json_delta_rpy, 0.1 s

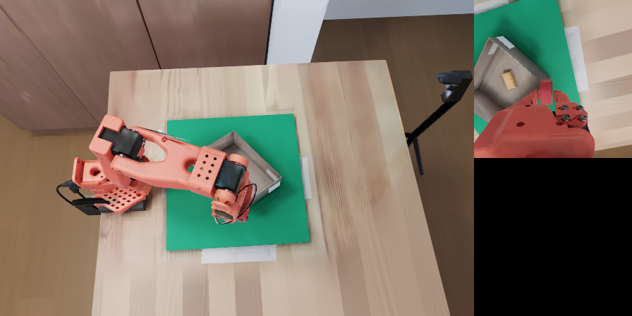R 183 -86 103, -1 0 -100, -26 -97 0, 14. Camera 184 -202 664, 2 35 -94, 100 -5 0

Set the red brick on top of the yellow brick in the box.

{"arm": {"position": {"x": 3.5, "y": 12.7, "z": 1.1}, "rotation": {"roll": 0.0, "pitch": 0.0, "yaw": 3.0}, "grip": 0.00}}
